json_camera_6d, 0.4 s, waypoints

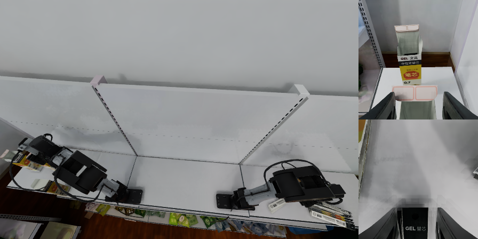R 654 422 754, 27 51 81, 33 74 -58, 38. L -747 173 694, -95 9 30, 12 -77 62, 45. Camera 882, 0 -62 -78
{"right": {"position": [0.654, 0.422, 0.754], "rotation": [0.903, -0.429, -0.033, 0.332, 0.742, -0.582], "gripper": 0.038}, "left": {"position": [-0.747, 0.173, 0.694], "rotation": [-0.285, -0.626, -0.726, 0.120, -0.775, 0.621], "gripper": 0.045}}

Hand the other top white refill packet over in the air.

{"right": {"position": [0.649, 0.425, 0.757], "rotation": [0.905, -0.425, -0.021, 0.336, 0.743, -0.578], "gripper": 0.038}, "left": {"position": [-0.711, 0.166, 0.677], "rotation": [-0.277, -0.624, -0.730, 0.122, -0.777, 0.618], "gripper": 0.046}}
